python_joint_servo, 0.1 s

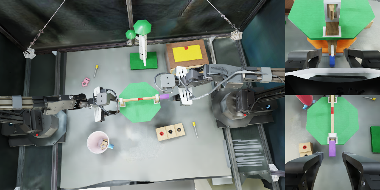R joints -12 -23 30 7 53 -14, 45 -132 226, -1 50 -87, 100 0 0, 37. L joints 10 -12 56 -121 9 128, 43 99 117, -1 -79 -61, -100 1 0, 43. Camera -184 -12 1019, 28 -1 -96, -9 -100 -1
right.servo_j([-0.208, -0.404, 0.526, 0.122, 0.922, -0.241])
right.gripper.move(0.037)
left.servo_j([0.179, -0.217, 0.982, -2.113, 0.151, 2.234])
left.gripper.move(0.043)

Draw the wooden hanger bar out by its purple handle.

right.servo_j([-0.207, -0.398, 0.531, 0.120, 0.923, -0.241])
right.gripper.move(0.038)
left.servo_j([0.181, -0.196, 0.973, -2.198, 0.159, 2.313])
left.gripper.move(0.044)
